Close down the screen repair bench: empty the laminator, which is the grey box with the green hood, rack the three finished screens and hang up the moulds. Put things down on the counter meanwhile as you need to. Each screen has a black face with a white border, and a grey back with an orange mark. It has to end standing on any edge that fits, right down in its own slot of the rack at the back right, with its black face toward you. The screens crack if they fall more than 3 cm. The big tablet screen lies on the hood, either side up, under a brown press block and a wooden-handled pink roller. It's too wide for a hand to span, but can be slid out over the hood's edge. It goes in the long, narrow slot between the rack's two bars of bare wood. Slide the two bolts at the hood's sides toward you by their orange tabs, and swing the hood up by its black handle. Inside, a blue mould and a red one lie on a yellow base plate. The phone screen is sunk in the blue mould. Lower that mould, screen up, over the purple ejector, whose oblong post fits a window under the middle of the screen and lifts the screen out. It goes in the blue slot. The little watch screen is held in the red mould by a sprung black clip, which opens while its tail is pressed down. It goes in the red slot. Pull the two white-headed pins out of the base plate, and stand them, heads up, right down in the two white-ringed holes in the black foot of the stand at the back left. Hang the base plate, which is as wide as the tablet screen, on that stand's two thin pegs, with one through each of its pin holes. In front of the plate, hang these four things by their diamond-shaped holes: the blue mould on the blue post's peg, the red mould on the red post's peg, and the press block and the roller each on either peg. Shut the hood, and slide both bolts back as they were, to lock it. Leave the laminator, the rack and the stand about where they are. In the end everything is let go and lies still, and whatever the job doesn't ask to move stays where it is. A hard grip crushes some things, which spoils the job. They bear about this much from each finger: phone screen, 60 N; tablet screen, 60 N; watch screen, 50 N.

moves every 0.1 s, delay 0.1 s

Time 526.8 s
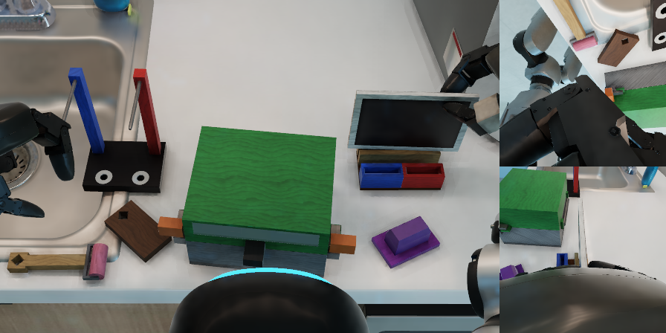C553 R558655390418555514510490599006e558636323 L446649357557577472542501591042e426643303

R500508499
R500507498
R500507498498500502499
R500507498
R500507498497500502499
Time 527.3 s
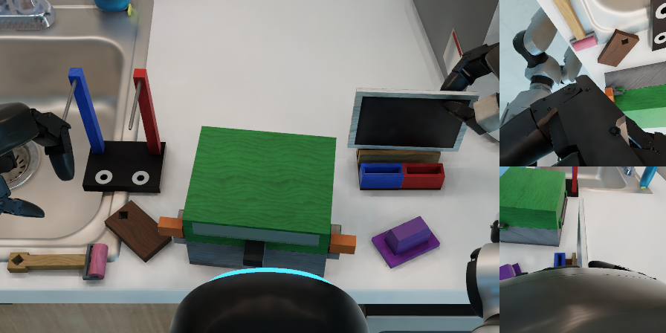C553 R558655390418555515510488599005e558636323 L446649357557577472542501591042e426643303

R500508497497500501499
R500508497497501501499
R499507497497500501499
R500506498497500502499
R500507498497500502499
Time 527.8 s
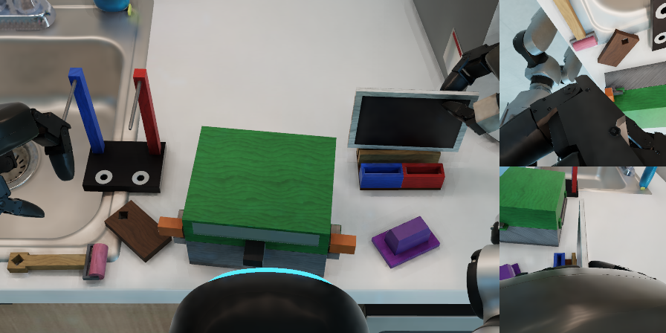C553 R558655390418555515510488599005e558636323 L446649357557577472542501591042e426643303

R500507498497500501499
R500507497497501501499
R500507497497501501499
R499506498
R500507498497500502499
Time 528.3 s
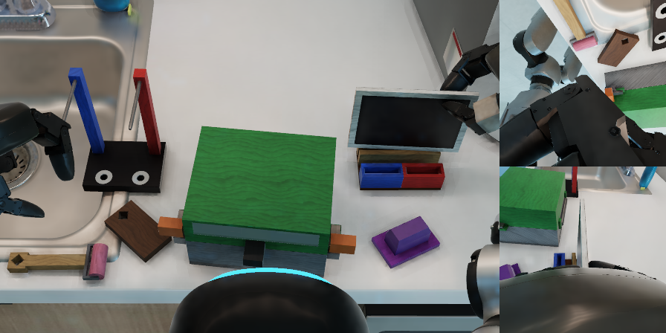C553 R558655390418555515510488599005e558636323 L446649357557577472542501591042e426643303

R500507498497500501499
R500507497497500501499
R500507497
R500506498
R500507498497500501499
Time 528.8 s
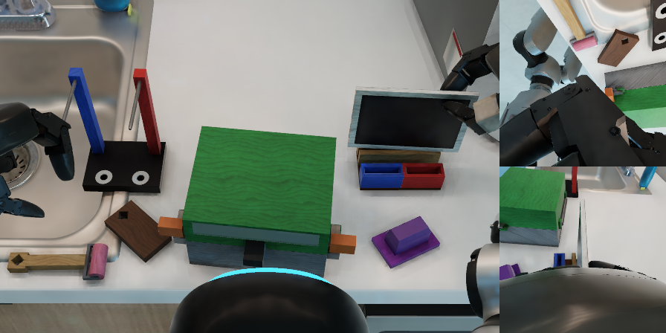C553 R558655391418555515510488599005e558636323 L446649357557577472542501591042e426643303

R500507497497500501499
R500506497
R500506498
R500507498497500501499
R500507497
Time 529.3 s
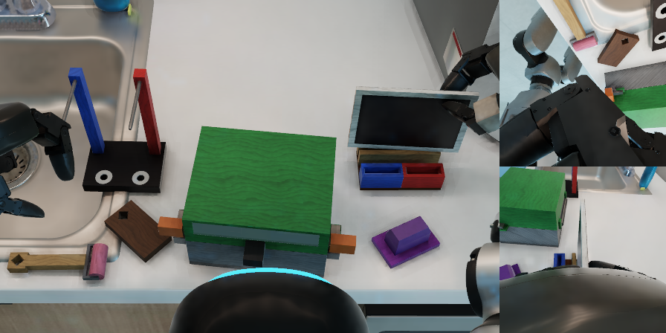C553 R558655391417554515510488599005e558635323 L446649357557577472542501591042e426643303

R500506497
R500506498
R500507498497500501499
R500507497
R500506497
